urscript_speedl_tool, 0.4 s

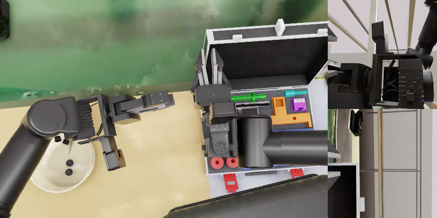R 102 678 231, -7 -1 100, 100 0 7, 20. L 4 656 124, 94 -26 21, 26 97 5, 41. Camera 904, 0 99 15, 100 0 0

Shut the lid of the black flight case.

speedl(in_tool([0.089, 0.000, -0.093, 0.00, -0.01, 0.00]), a=5) # right
rq_move(208) # right
speedl(in_tool([0.000, 0.000, 0.000, 0.00, 0.00, 0.00]), a=5) # left
rq_move(159) # left
